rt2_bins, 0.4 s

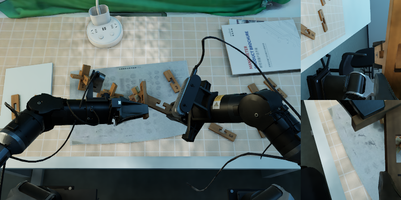R 203 -54 250, 21 65 -73, 95 -32 -1, 24. L 198 26 263, 14 -95 -27, -8 -28 96, 25. Camera -21 -4 855, 38 1 -92, 2 -100 0

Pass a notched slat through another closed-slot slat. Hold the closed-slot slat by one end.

0 126 122 129 130 129 127 255 128 128 128 128 129 128 255
